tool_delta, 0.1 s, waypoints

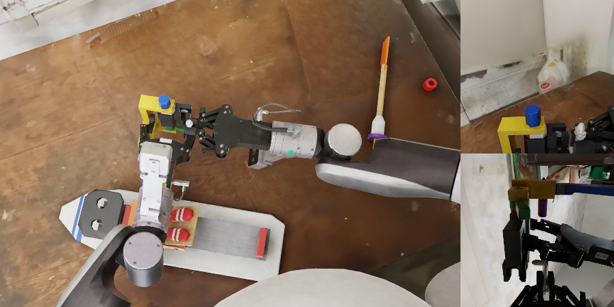R -64 777 274, -99 -10 10, -9 -1 -100, 6. L -109 824 293, 9 28 95, 99 9 -12, 56. Camera 979, 0 96 28, 100 0 0

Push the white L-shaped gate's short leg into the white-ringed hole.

R500501503501501501494 L502500503500500500500
